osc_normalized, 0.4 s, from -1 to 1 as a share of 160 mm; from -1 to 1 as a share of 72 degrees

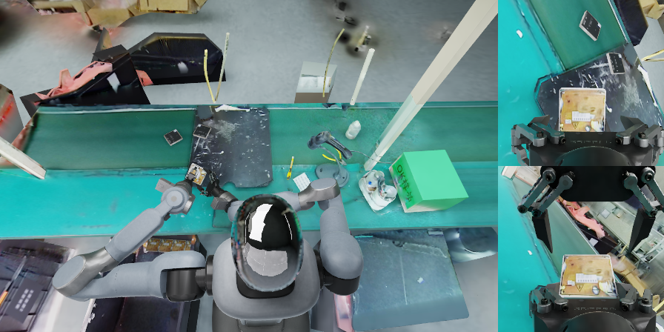R 483 255 123, 74 63 -25, 62 -49 61, 80. L 462 275 166, 69 -4 -72, 62 -49 62, 102. Camera -97 29 1230, 49 -1 -87, -5 -100 -2

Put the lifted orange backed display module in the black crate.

[0.000, 0.000, 0.000, 0.000, 0.000, 0.000, -0.27, 0.047, 0.001, -0.044, 0.002, -0.003, -0.001, -0.99]
